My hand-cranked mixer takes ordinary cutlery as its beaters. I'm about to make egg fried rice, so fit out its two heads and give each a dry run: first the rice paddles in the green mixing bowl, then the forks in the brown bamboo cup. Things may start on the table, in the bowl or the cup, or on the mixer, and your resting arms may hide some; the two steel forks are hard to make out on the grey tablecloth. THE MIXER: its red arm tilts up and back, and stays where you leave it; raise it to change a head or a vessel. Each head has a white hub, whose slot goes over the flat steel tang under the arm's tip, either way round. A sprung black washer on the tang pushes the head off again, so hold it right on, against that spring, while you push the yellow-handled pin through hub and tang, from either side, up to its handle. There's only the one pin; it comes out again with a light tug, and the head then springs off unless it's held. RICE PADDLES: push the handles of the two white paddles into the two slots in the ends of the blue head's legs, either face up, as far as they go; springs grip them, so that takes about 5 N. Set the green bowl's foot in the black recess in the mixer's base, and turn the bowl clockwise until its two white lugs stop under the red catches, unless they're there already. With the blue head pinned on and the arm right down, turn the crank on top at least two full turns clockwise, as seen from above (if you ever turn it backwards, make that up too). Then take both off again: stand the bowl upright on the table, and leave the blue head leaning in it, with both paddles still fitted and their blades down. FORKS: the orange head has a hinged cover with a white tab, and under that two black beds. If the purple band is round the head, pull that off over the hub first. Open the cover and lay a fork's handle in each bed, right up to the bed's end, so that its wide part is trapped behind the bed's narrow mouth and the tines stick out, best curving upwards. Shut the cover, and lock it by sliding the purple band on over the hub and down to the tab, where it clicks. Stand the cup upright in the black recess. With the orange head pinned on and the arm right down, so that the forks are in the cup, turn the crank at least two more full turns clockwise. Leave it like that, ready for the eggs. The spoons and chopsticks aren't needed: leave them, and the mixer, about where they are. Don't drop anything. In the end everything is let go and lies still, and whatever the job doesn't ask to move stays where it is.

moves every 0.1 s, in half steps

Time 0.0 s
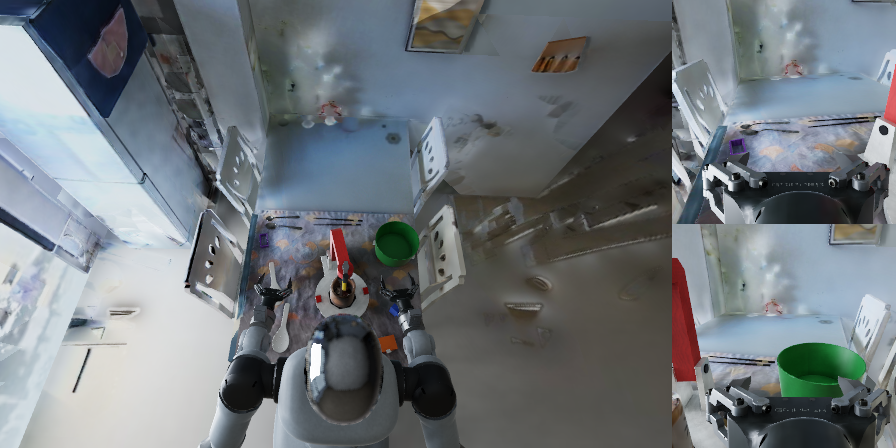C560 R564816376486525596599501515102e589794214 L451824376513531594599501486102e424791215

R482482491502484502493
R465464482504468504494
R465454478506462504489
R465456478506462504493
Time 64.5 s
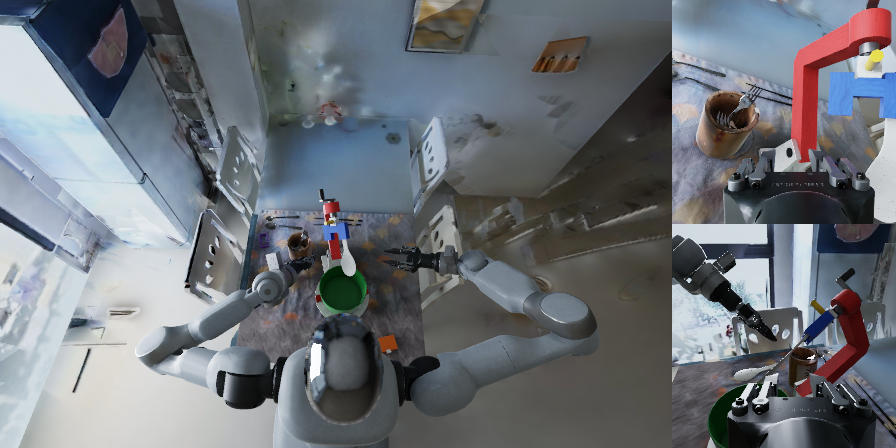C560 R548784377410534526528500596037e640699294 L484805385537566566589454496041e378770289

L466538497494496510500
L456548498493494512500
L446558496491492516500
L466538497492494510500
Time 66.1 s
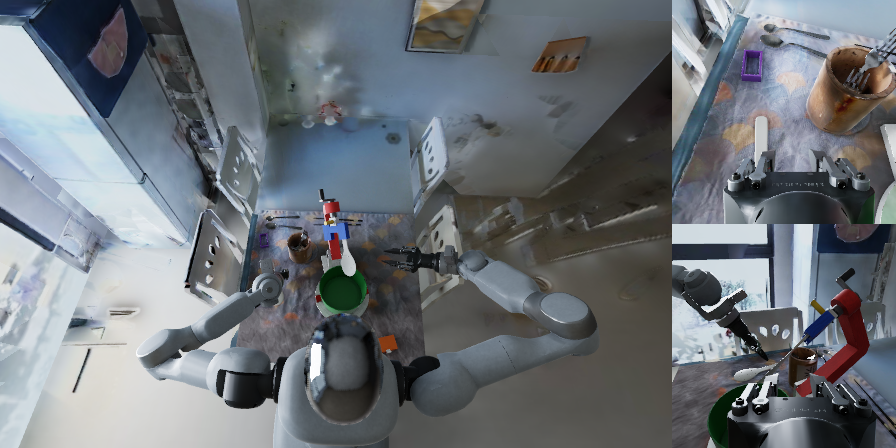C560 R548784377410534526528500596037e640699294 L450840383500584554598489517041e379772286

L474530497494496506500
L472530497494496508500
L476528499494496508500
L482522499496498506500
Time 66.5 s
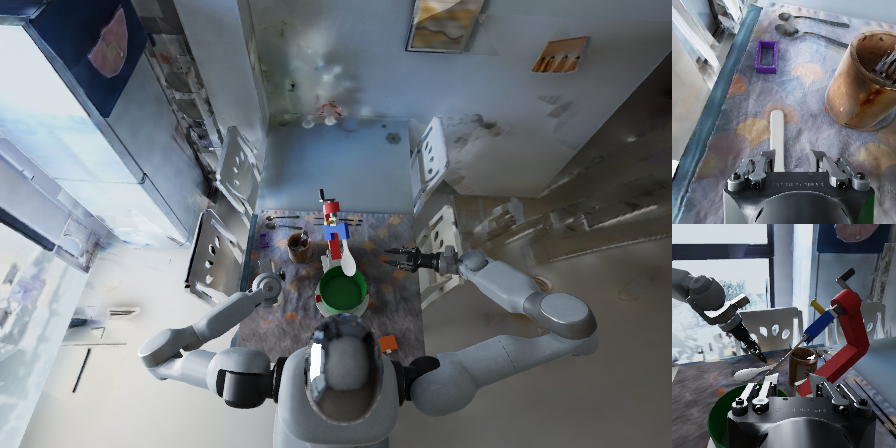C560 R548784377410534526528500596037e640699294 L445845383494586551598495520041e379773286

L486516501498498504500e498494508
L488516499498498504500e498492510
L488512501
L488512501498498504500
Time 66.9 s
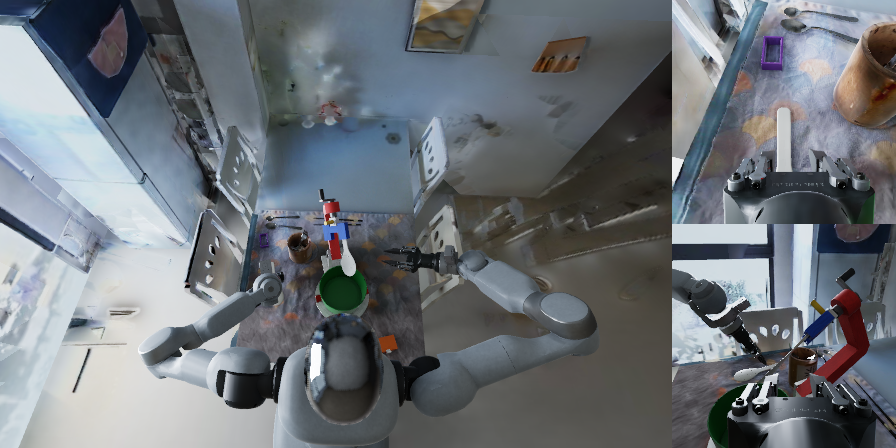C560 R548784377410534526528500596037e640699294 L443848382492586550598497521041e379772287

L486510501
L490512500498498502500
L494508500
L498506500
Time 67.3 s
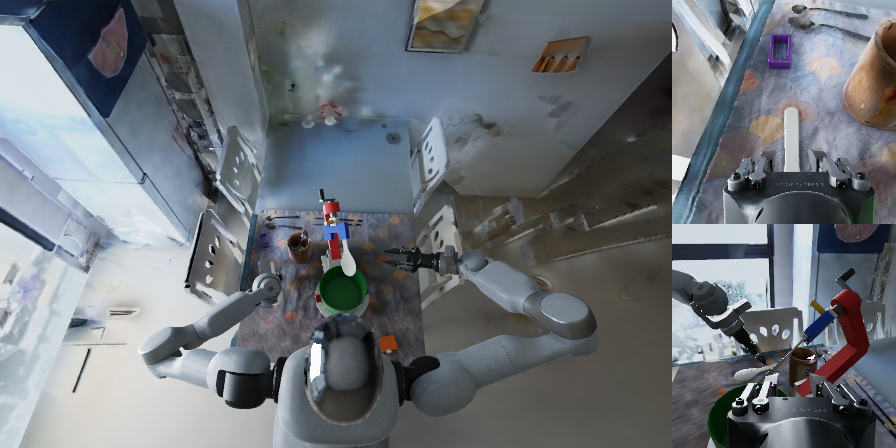C560 R548784377410534526528500596037e640699294 L440849383489586549598499522041e379772288

hold
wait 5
L498520506
L497536512498502502500
L496538508
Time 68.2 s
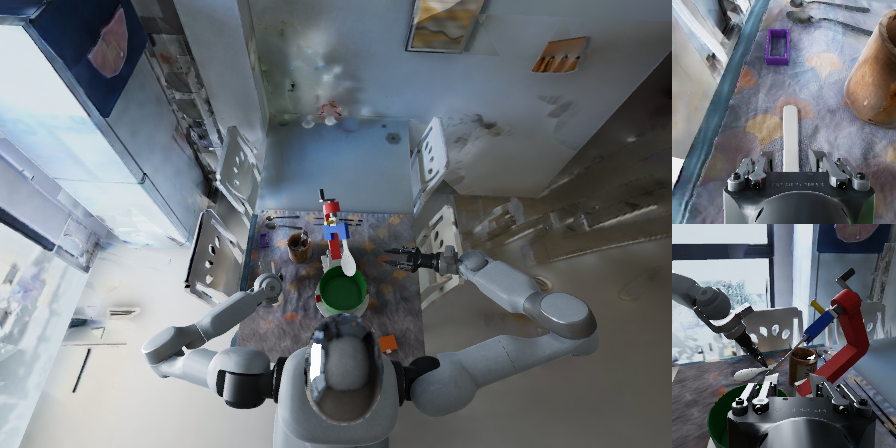C560 R548784377410534526528500596037e640699294 L440854384489587549598500521041e380774288

L498528504
L498524502
L500520498
L500516498
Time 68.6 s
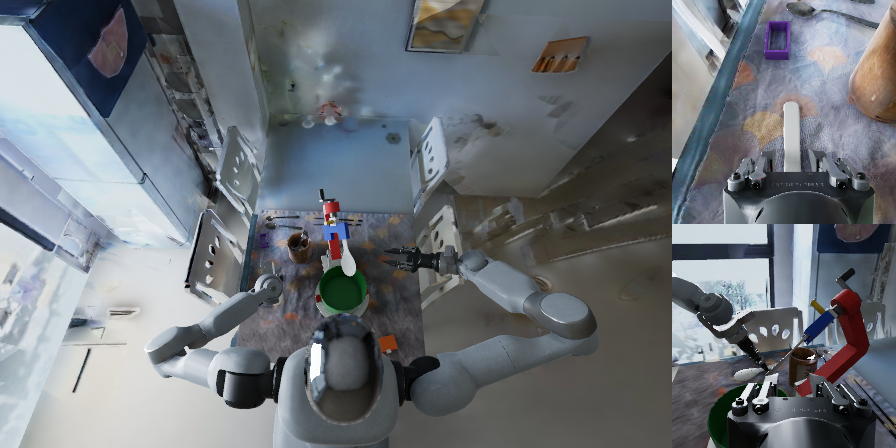C560 R548784377410534526528500596037e640699294 L440858385489587549598501521041e381776288

L502510498500500498495
L500506498500500498495
L498504496500500500460
L496504496500498500462
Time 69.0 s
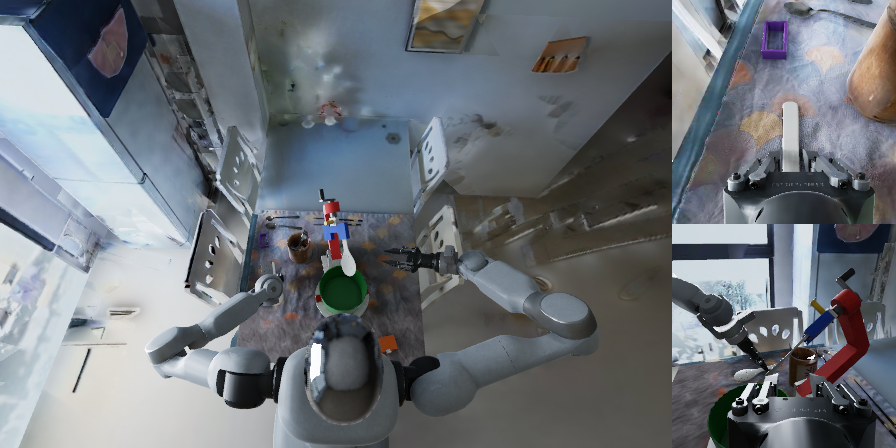C560 R548784377410534526528500596037e640699294 L441858385490586549598500521025e382776288

L496506496498498500473
L496504496498500500478
L496504496498500500478
L498504496498500500478
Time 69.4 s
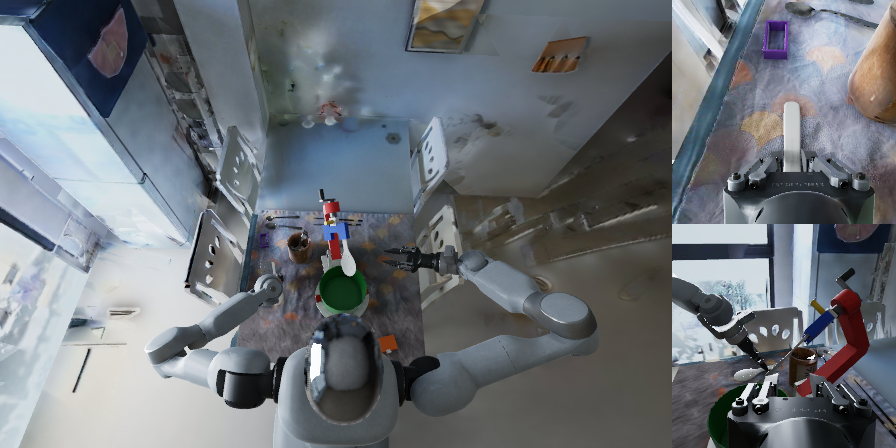C560 R548784377410534526528500596037e640699294 L441858385490586549598500521022e381776288

L498490496
L498476496
L502478502
L506480510
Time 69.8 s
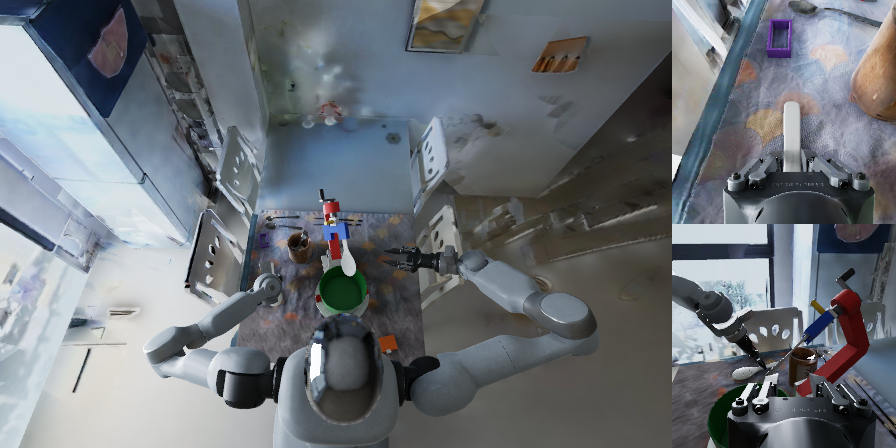C560 R548784377410534526528500596037e640699294 L440857383489587547598501521022e381775288

L506488508
L504490508
L504490508
L504490508
L504492506
L502496504
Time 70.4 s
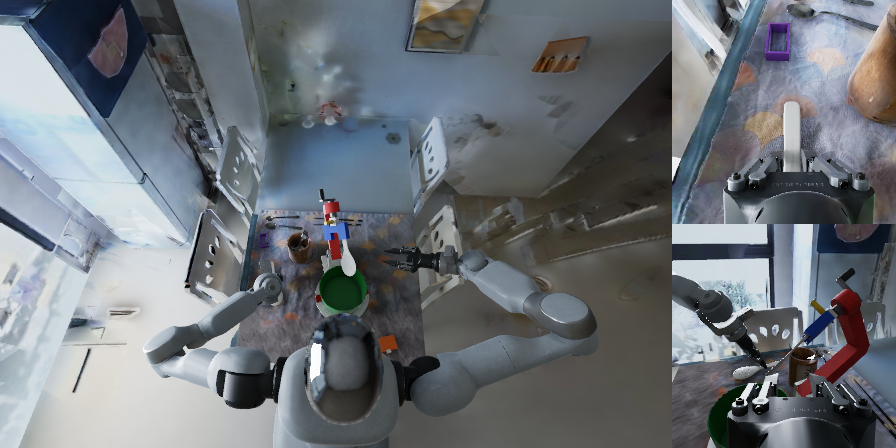C560 R548784377410534526528500596037e640699294 L440856384490587548598500521022e381774288

hold
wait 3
L504454500502500500490
L506410498504500498490
L528400497515502487490
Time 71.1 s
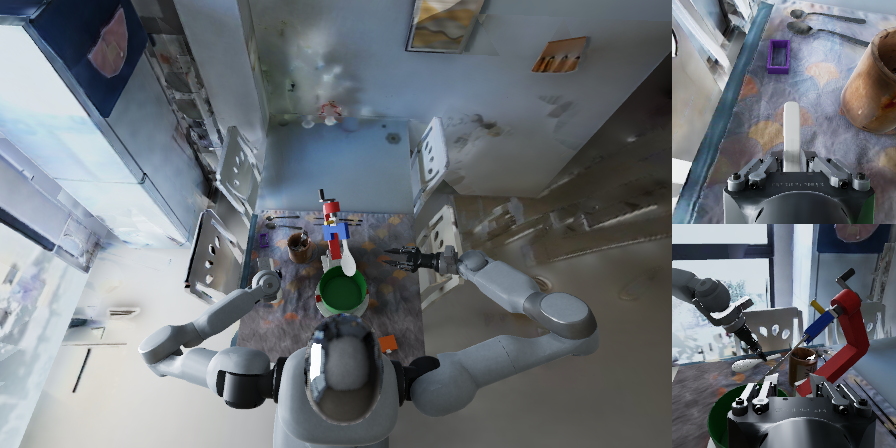C560 R548784377410534526528500596037e640699294 L441845385491586551598497521022e378771288

L547418486525504481490
L559438473525506477490
L563444473525506477490
L567446477525506477490
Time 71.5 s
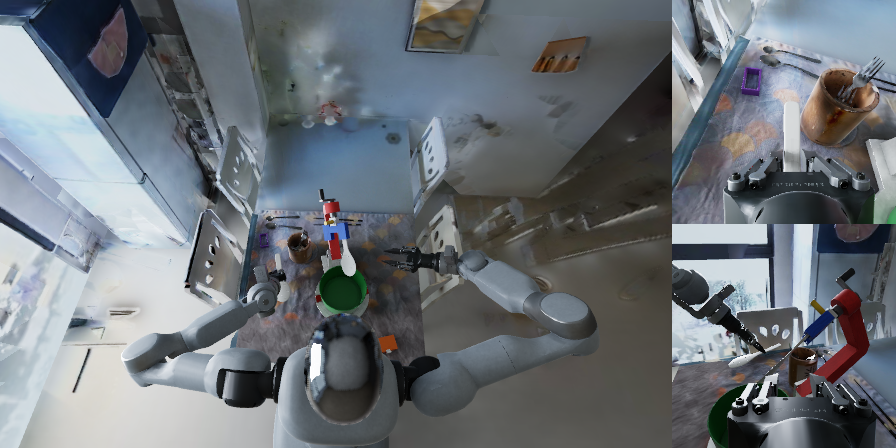C560 R548784377410534526528500596037e640699294 L452831382506574567596478516022e373762281

L577446477525508475490
L585444484523510477490
L591446486519512477490
L588454488515512479490
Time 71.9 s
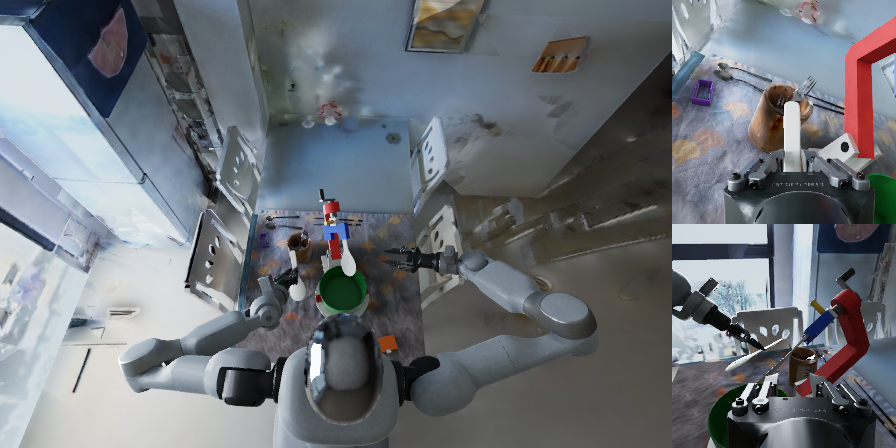C560 R548784377410534526528500596037e640699294 L469819380522560577592461504022e373762278

L574462491513510483490e516538489
L566468493513508483490e517542487
L566470495515508483490
L568474495517508481490
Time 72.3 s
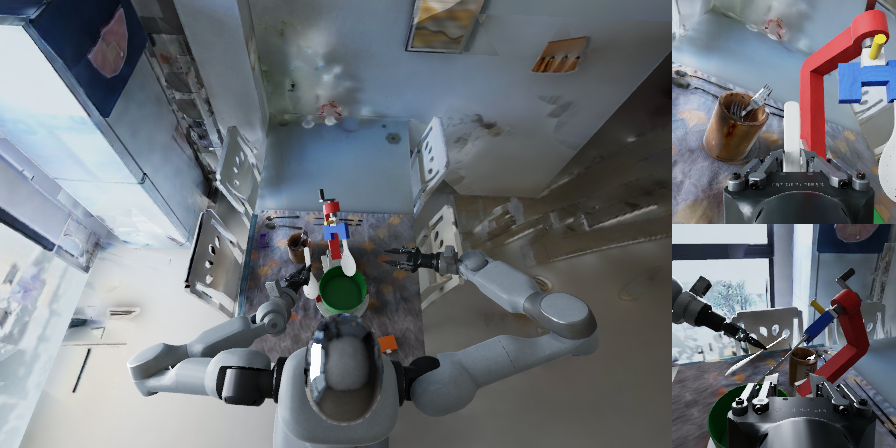C560 R548784377410534526528500596037e640699294 L483811379534547582587451493022e376770276

L560484493513506483490
L554490496515504485490
L556488500517504483490
L546500496513504485490
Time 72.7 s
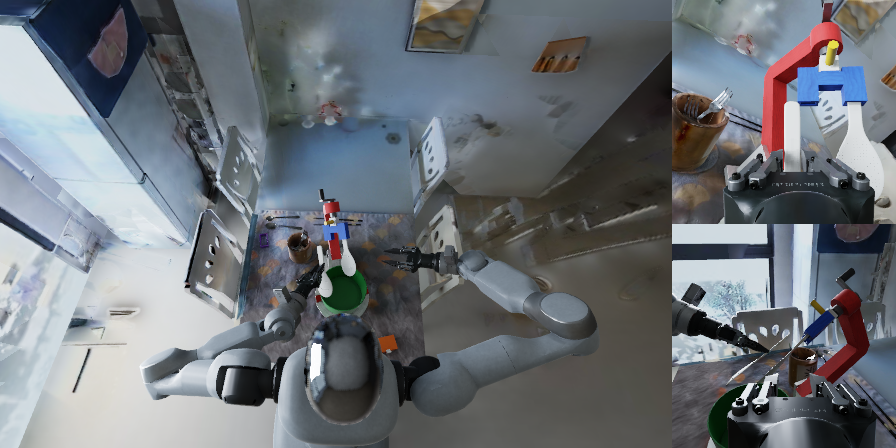C560 R548784377410534526528500596037e640699294 L495806379542532585580443482022e380778274

L532510507508502492490
L527518513502502496490
L525514515502500498490
L521512511502500498490e524530497
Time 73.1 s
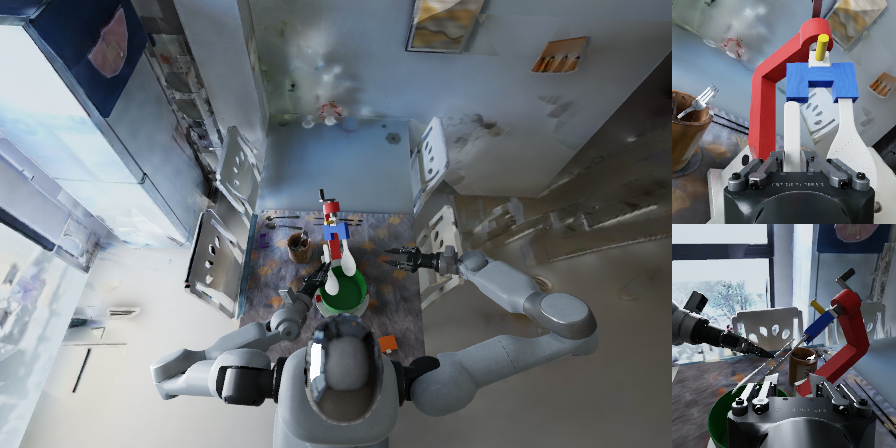C560 R548784377410534526528500596037e640699294 L501808381544527586578441479022e385784275

L516512507e520524495
L510512508502500498490
L512510507
L512512505
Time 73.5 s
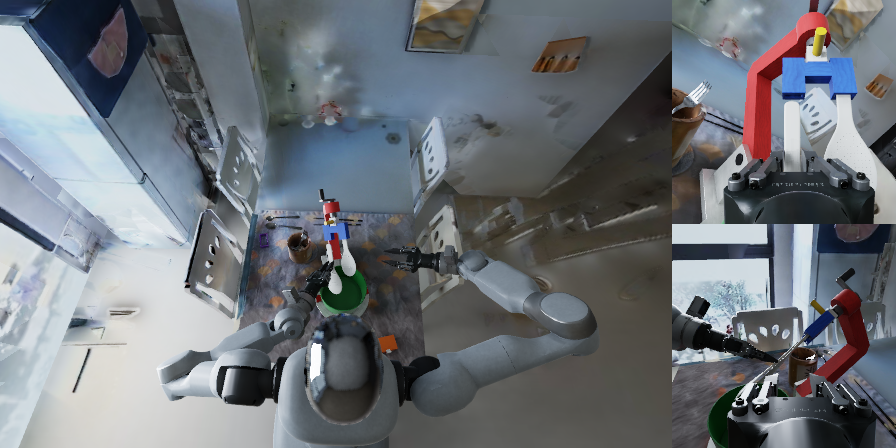C560 R548784377410534526528500596037e640699294 L503809382544526586577440478022e388787274

L512510507502500498490
L508508506
L504508502
hold
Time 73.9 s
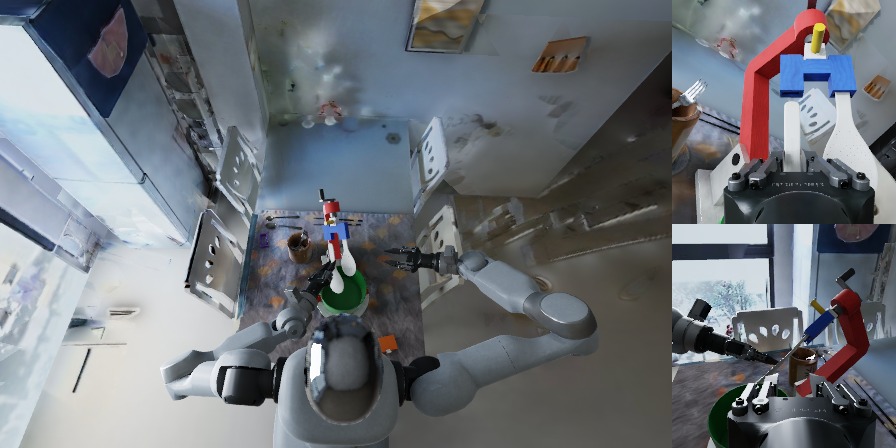C560 R548784377410534526528500596037e640699294 L505810383545524586577440477022e389789275

hold
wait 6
L498498502498502500490
L496494504
L494490506498504502490
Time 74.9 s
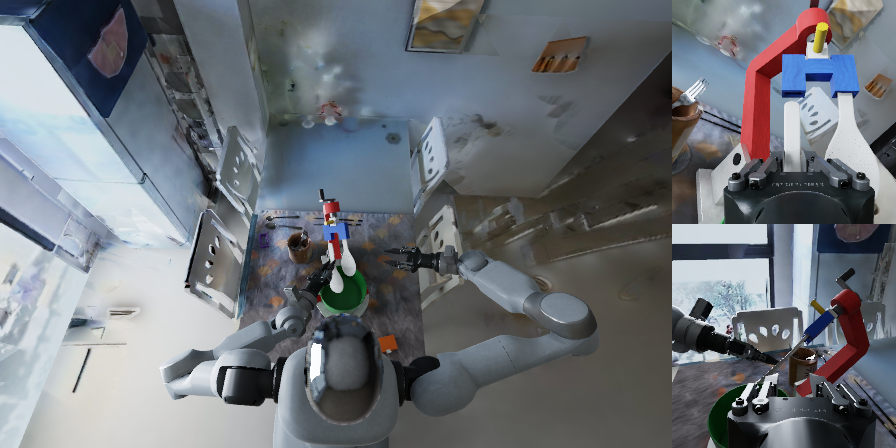C560 R548784377410534526528500596037e640699294 L504810384545526585577440478022e389788275

L498490504498504502490
L496488506
L498492506
L496494508
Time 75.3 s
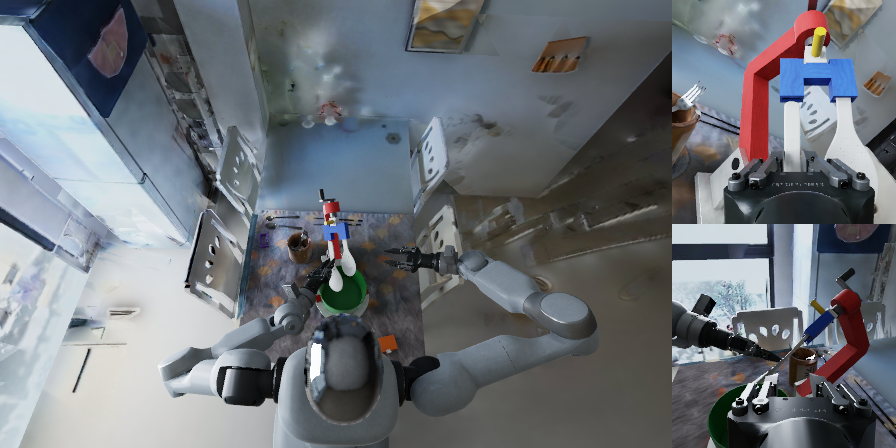C560 R548784377410534526528500596037e640699294 L504808385546526585577440477022e388787277

L496494508
L496494508
L496496508
L496496510
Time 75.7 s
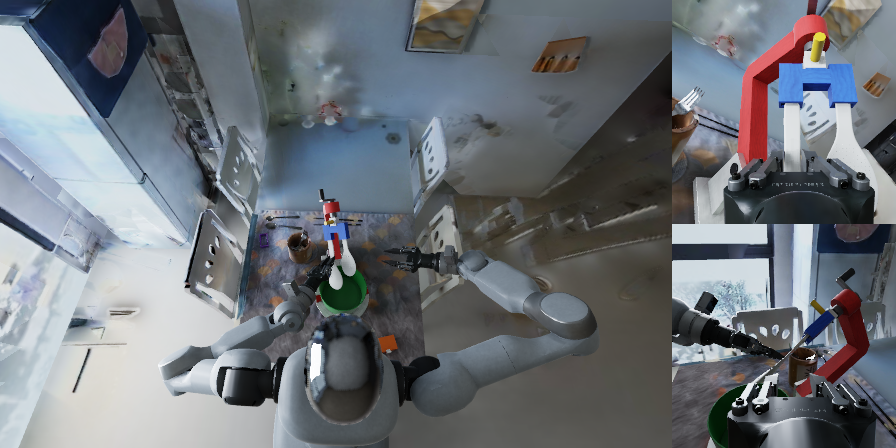C560 R548784377410534526528500596037e640699294 L504807386546526585576440477022e388787277

L496494510
L496496506
hold
hold
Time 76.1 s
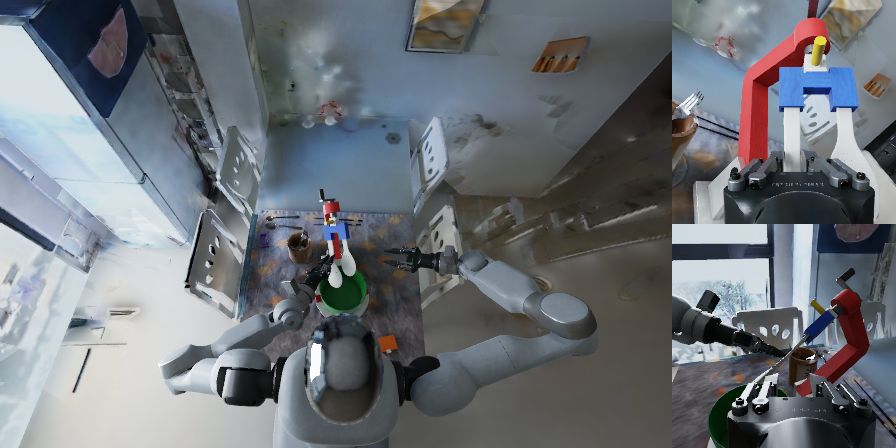C560 R548784377410534526528500596037e640699294 L504806388546526585577440477022e388787279

hold
L497492516
L495484530
L492474540
Re508512490 L494476536
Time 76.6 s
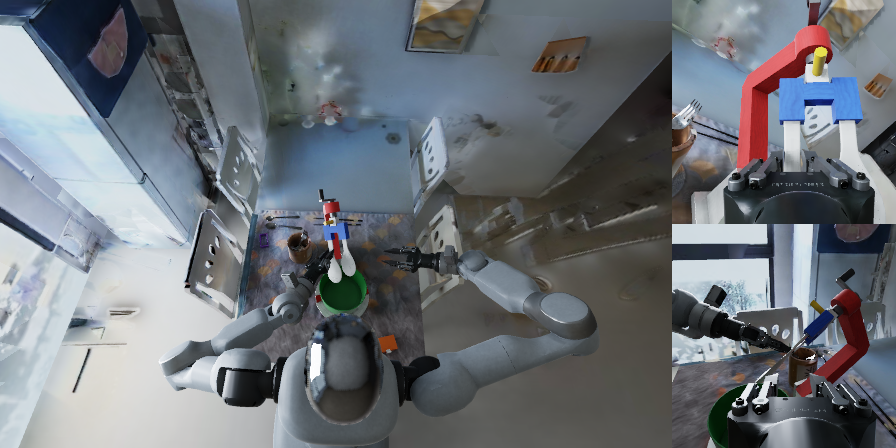C560 R548784377410534526528500596037e640699294 L503803393547527584577440477022e389787281

Re509514488 L491476534
L493480528
L495484522
L495486518
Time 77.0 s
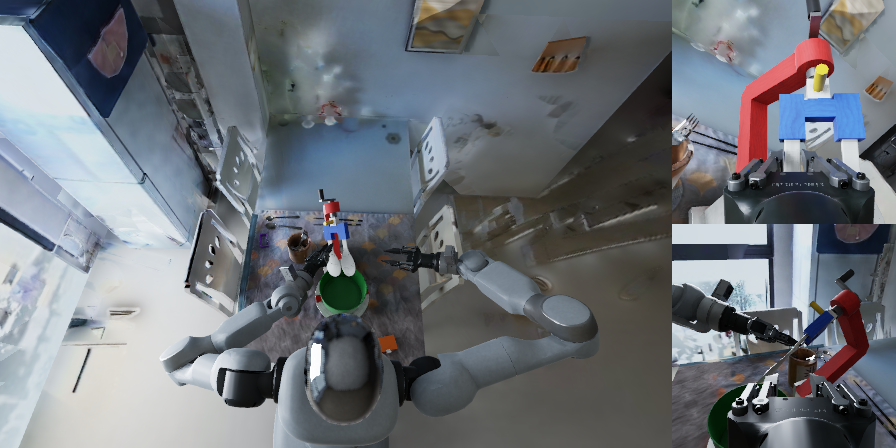C560 R548783377410534526528500596037e641700293 L502800397547527584577440477022e389787284

R483490519492504500500 L497488514
R466480542484506503500 L497490514
R454472552482506503500 L495488512
R456478550480506503500 L494488510
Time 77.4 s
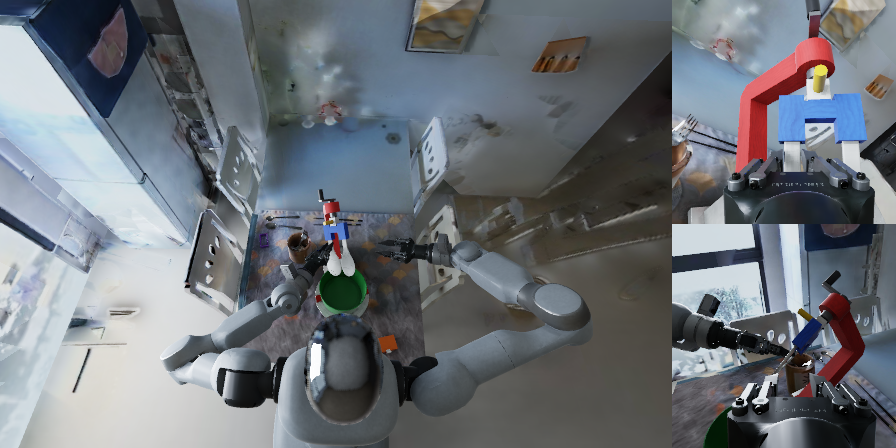C560 R541779385410535527532512594037e637697301 L502800398547528584577440477022e389787285

R454476548482506503500 L494488510502498500520
R456476550482506503500 L492488510502498500520
R454476550482506503506e474496543 L494488510502498500518
R454476548482506503506e472496541 L498498502500500500506
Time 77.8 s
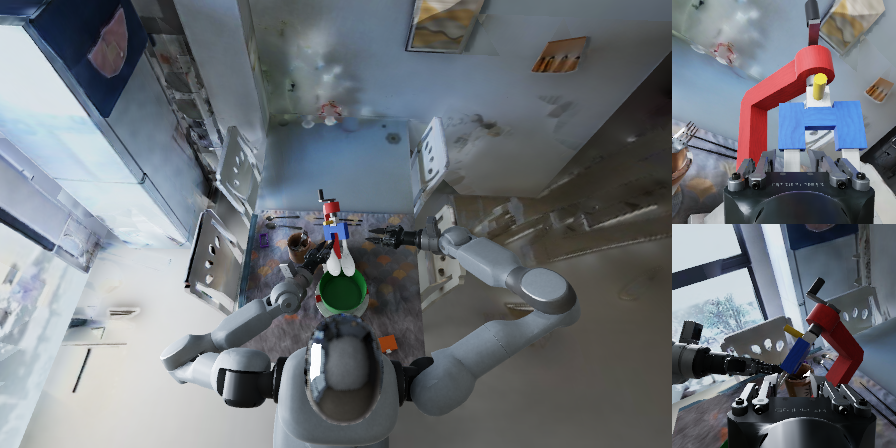C560 R532775395410536526536526589040e631694309 L501799399546527584577440477041e388786285

R460478542484506503505 L483488479
R466482536488504501500 L464478458500502502500
R469484533488504501500 L458468446
R481490523492502500500 L478478463e469464469
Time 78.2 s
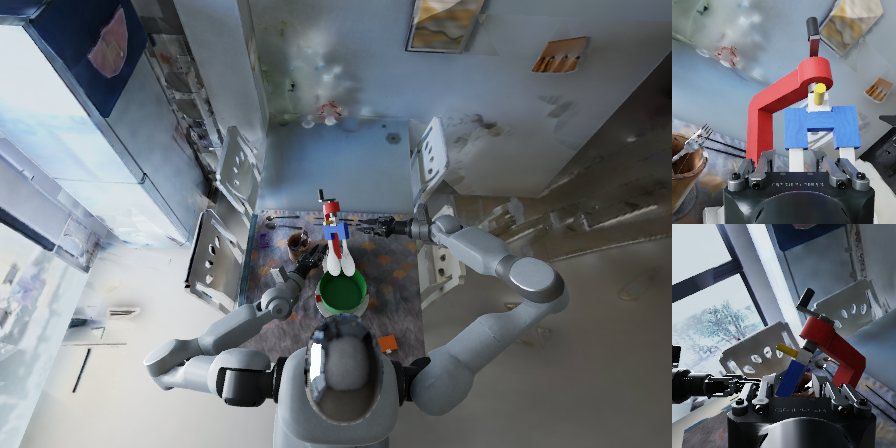C560 R525771401411537525539535585043e625693316 L494795393546527584577441477041e381777280

R475486527490504502500 L471484469503512514500e459440476
R464482538484506503500 L451488468503520526500
R469484527490502500500 L457490482503512520500
R469484531488504501500 L467496483501514518500
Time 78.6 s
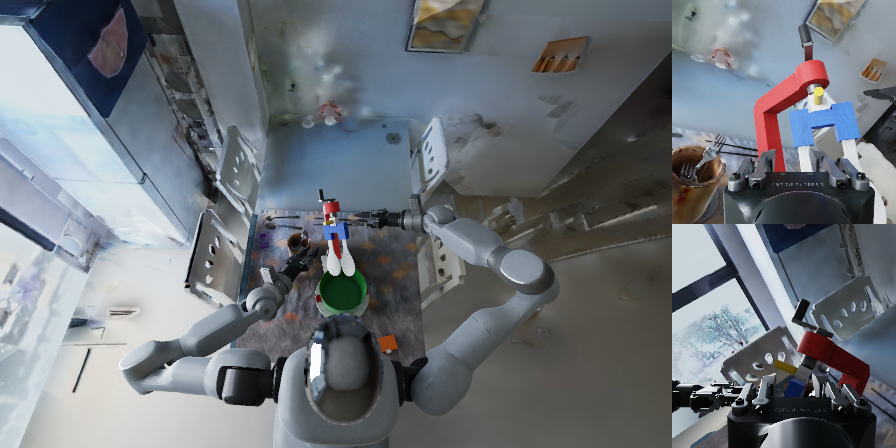C560 R519768407411538524541544580043e620692321 L487793388551532580581452468041e372761276

R464484540480506503500 L459500480501520526500
R450478546480506503500 L441496485505522534500
R454480548480506503500 L447500480503522532500
R456484546478506501506 L443502482501522532500
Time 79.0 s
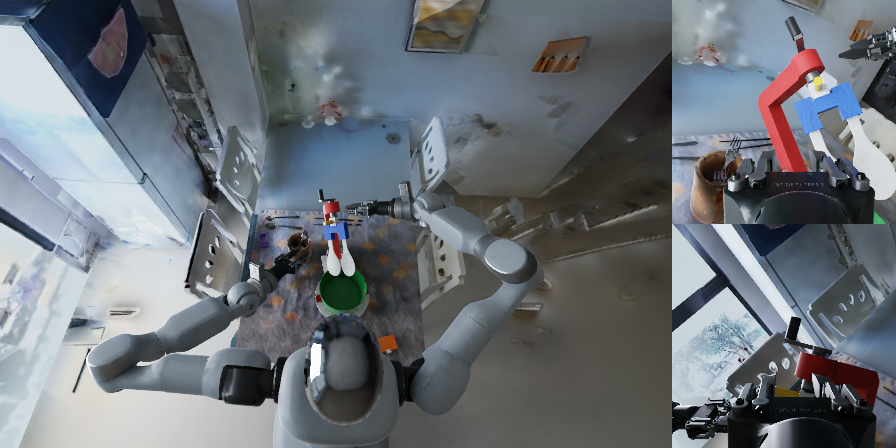C560 R510764415411540522543557570044e613691328 L477792384555541573583470453041e366734275

R458484544478506503506 L443504484501522532500
R475490529490504502500 L462504494501512520500
R481494525490504500500 L468502493503510518500
R479494527486504501500 L468500489503512520500
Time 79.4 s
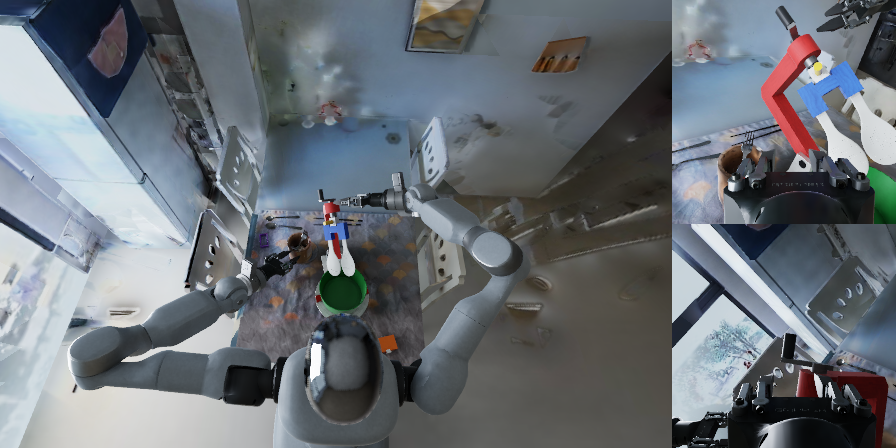C560 R505763421411541521544565562049e606692333 L469792382556549567581484444041e367714275

R473490527488502503500 L462500494503512520500
R487494517494502500500 L478502495500508510500
R491496512494502500500 L480502497500506510500e510460500
R489494513492502500500 L480500495500506510500
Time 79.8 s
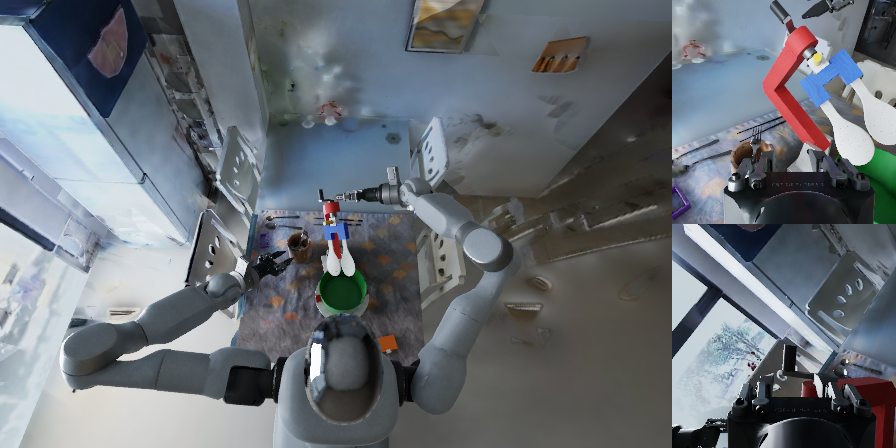C560 R501761424411541519545569557049e602693336 L464792381555553564579492439041e370704275

R489494515494502502500 L480500495500506510500
R491496512494502502500 L482502495500506510500
R491498512494502500500e478494509 L482500497500506510500
R489496513494502500500e474492509 L482502497500504510500
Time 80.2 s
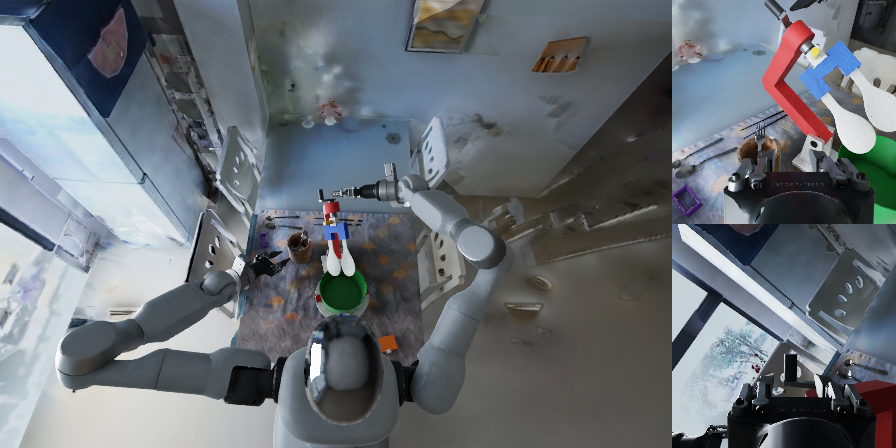C560 R499761427411541519544572554049e599693338 L462792380555556562576496436041e371699274

R492496510 L482502497500504508500
R498494508498500500500 L490502496
L494500500
hold
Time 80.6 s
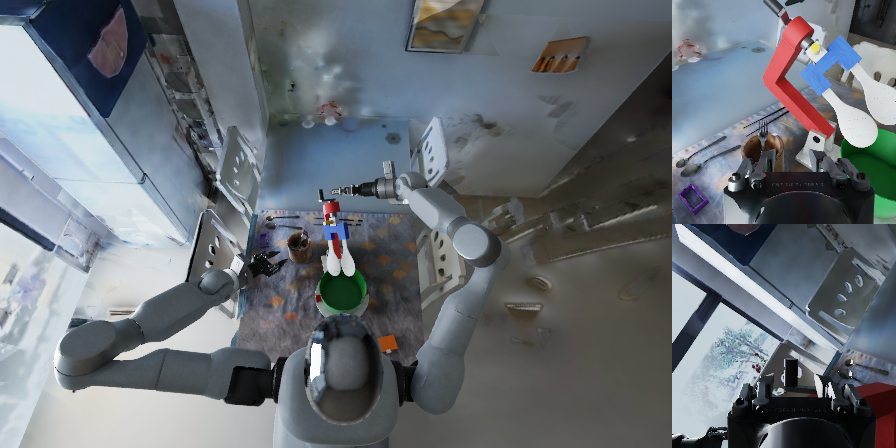C560 R498760428411541518544573552049e596693339 L460792380554557561575499434041e372696274

hold
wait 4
R474512503
R448522504500502500500
R448524500498500498485
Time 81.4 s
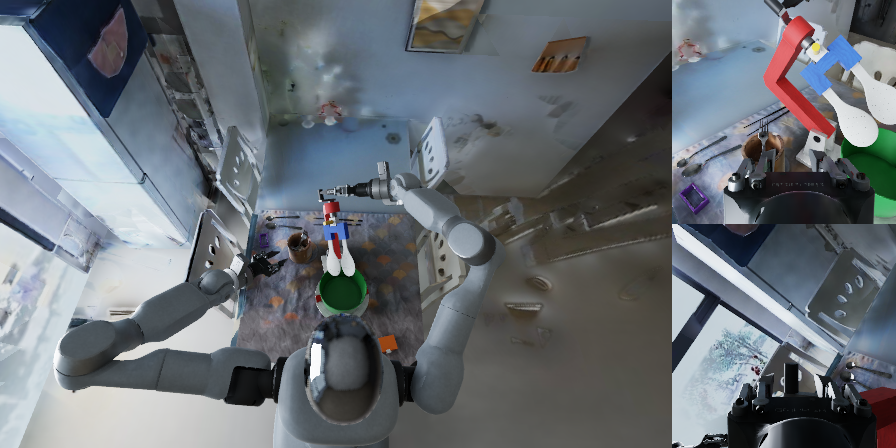C560 R492763429411541519545573552047e594694341 L459792380554558561575499434041e372696274

R466516499498498498485
R482510505500500500488e502520508
R486506505e508520506
R494502500500500502465
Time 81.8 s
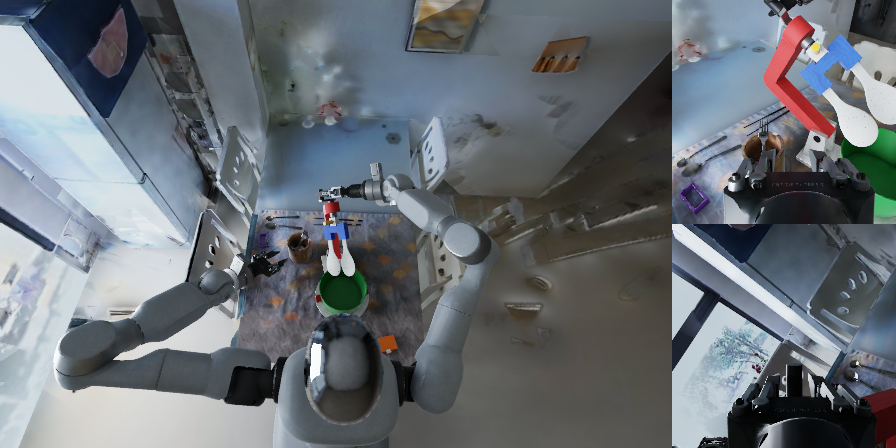C560 R488765429411542518545573552029e593697342 L459792380554558561575499434041e372696274

R500500502500500500466
R502500502500502500477
R502498502500502500482
R502498502500500500482
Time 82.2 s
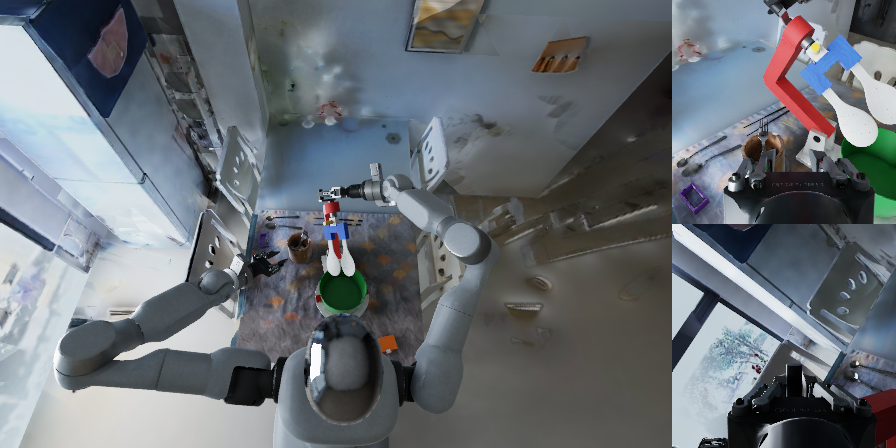C560 R488765429411542518545573552019e593697342 L460792380554558561575499434041e372696274

R502498502500500500482
R507488474510498504490
R512478447520496509490
R511476433518492509490
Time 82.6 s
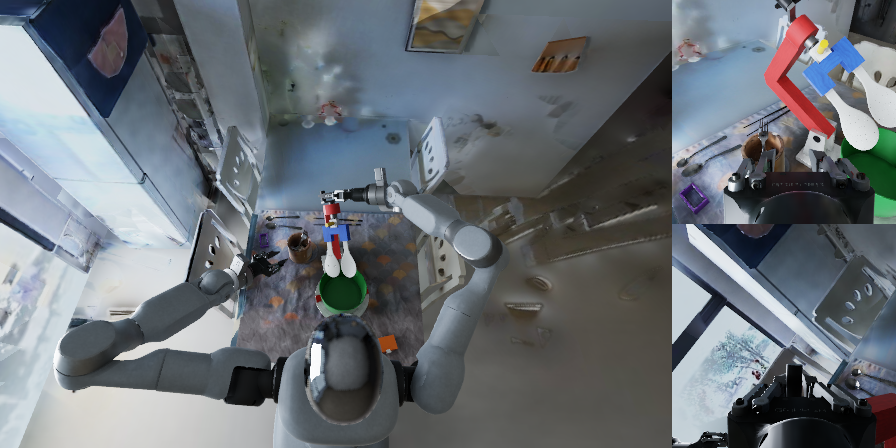C560 R490762425409536522542569559019e599695339 L460792380554558561575499434041e372696274

R505482426516490509490
R504484418520488509490
R505488424518490509490
R505492422516490509490e549508470
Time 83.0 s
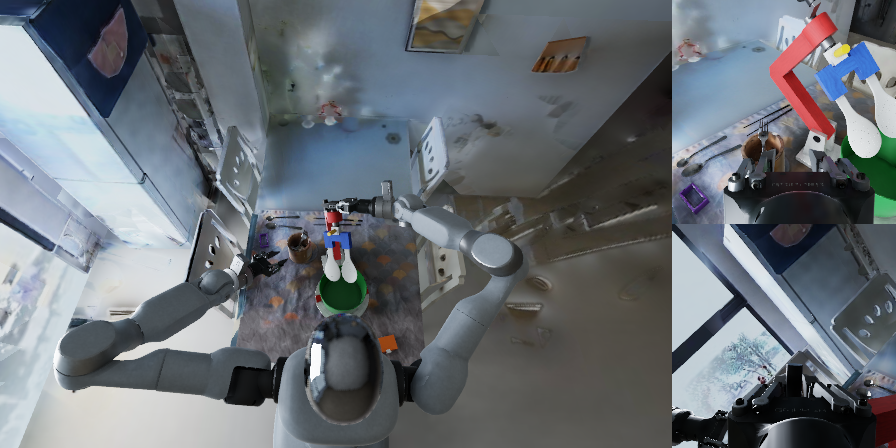C560 R493758413406527522535562571019e609694332 L460792380554558561575499434041e372696274

R504494416518488509490
R504498420516488507490
R504502420518488507490
R506504416520488507490
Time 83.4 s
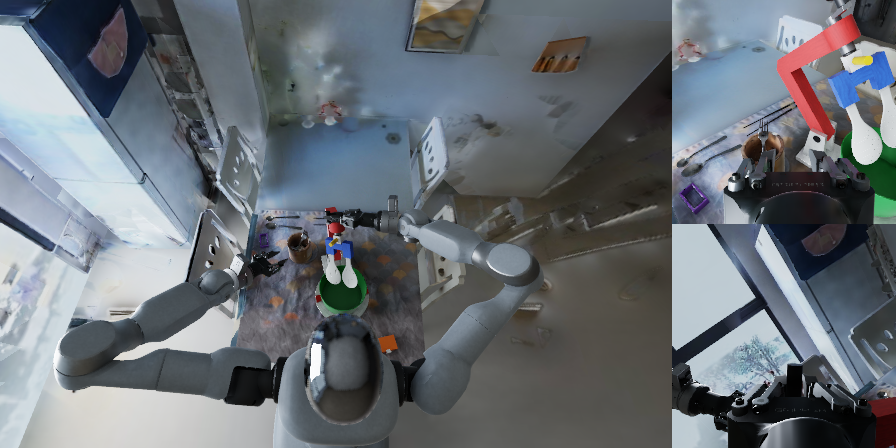C560 R495757400404518520527552581019e617696327 L460792380554558561575499434041e372696274

R507506424516488507490
R507510424518488505490
R508514418522488507490
R507514426518490505490
